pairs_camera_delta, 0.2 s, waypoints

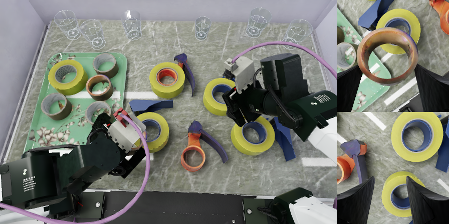R 188 -13 627, -40 -14 91, 75 -62 23, 50. L -114 75 577, 42 -38 82, 73 68 -7, 82. Camera 731, -2 -40 -92

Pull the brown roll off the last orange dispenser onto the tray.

R: position x=+49 y=+0 z=+1 rotation rx=-1.3 ry=+5.1 rz=+9.7 grip=-1 | L: position x=-42 y=+1 z=+8 rotation rx=-7.2 ry=-3.8 rz=+5.9 grip=-16
